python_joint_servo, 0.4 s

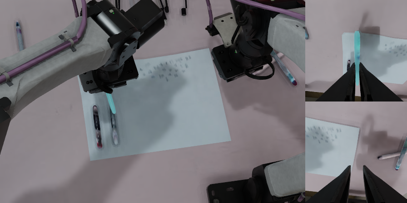R joints 4 92 54 -51 1 -11, 259 -293 72, 1 -1 -100, 26 -97 1, 27. L joints -54 129 104 -65 -2 -64, 261 -34 72, 3 2 -100, 18 -98 -2, 7. Camera -1 2 851, 26 -15 -95, -14 -98 12
right.servo_j([0.068, 1.607, 0.937, -0.897, 0.010, -0.189])
right.gripper.move(0.027)
left.servo_j([-0.938, 2.244, 1.814, -1.142, -0.036, -1.114])
left.gripper.move(0.007)

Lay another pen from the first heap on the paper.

right.servo_j([-0.136, 1.651, 1.017, -0.889, -0.027, -0.496])
left.servo_j([-0.997, 2.299, 1.929, -1.207, -0.009, -1.135])
left.gripper.move(0.000)
